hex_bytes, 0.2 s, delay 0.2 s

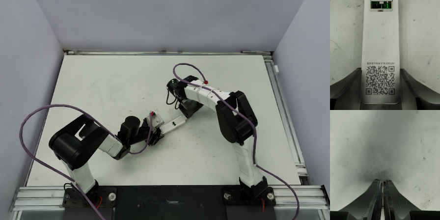R 109 925 518, 35 91 20, 54 -2 -84, 0. L -27 927 433, 77 41 49, 53 -1 -85, 36. Camera 945, 0 86 51, 100 1 0

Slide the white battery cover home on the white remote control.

7FC8027FE800800800FFF800800800800800800FFF
